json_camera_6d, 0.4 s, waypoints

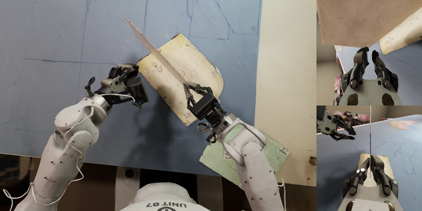R 83 -63 704, -67 -72 19, 72 -69 -6, 2. L -79 -113 714, 53 -69 49, 28 69 67, 9. Camera 865, -4 -4 -100
{"right": {"position": [0.083, -0.063, 0.704], "rotation": [-0.172, -0.093, -0.981, 0.723, -0.688, -0.062], "gripper": 0.002}, "left": {"position": [-0.079, -0.113, 0.714], "rotation": [0.801, 0.212, -0.561, 0.284, 0.689, 0.666], "gripper": 0.009}}

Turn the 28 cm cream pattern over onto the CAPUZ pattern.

{"right": {"position": [0.105, -0.055, 0.717], "rotation": [0.257, -0.455, -0.853, 0.687, -0.535, 0.492], "gripper": 0.000}, "left": {"position": [-0.046, -0.145, 0.730], "rotation": [0.709, 0.014, -0.705, 0.467, 0.740, 0.485], "gripper": 0.000}}
